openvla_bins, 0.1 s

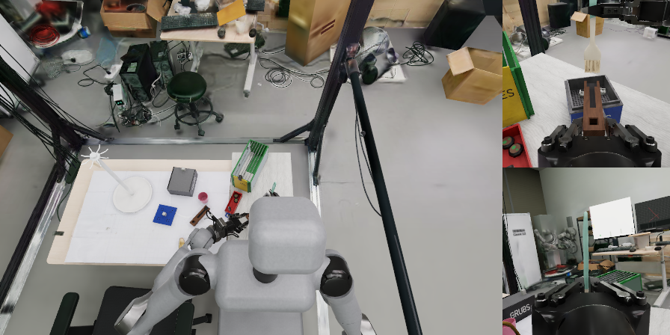R 89 108 1237, -56 -72 40, 82 -43 38, 6. L -4 238 1307, 69 -20 70, 59 71 -39, 30. Camera 1365, -1 -47 -88

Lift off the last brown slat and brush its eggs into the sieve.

128 128 128 128 128 128 0 128 128 128 128 128 128 53
